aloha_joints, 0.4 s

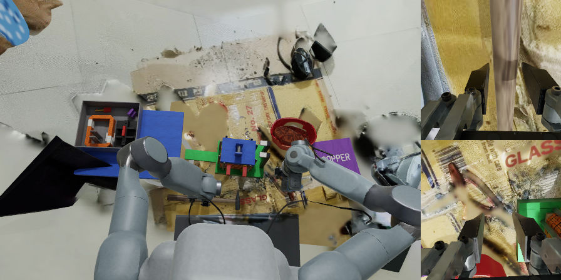R joints 5 36 -76 96 -42 32 -51, 381 -268 180, 0 0 -100, 4 100 0, 31. L joints -6 -84 114 -78 105 -33 4, 300 41 15, 0 -1 -100, 100 0 0, 34. Camera 71 31 1518, 33 1 -95, 6 -100 1
[-0.098, -1.468, 1.997, -1.354, 1.840, -0.570, 0.074, 0.33, 0.086, 0.620, -1.328, 1.683, -0.737, 0.550, -0.898, 0.31]

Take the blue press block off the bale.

[-0.160, -1.427, 1.964, -1.454, 1.832, -0.617, 0.094, 0.40, 0.086, 0.620, -1.328, 1.683, -0.737, 0.550, -0.898, 0.32]
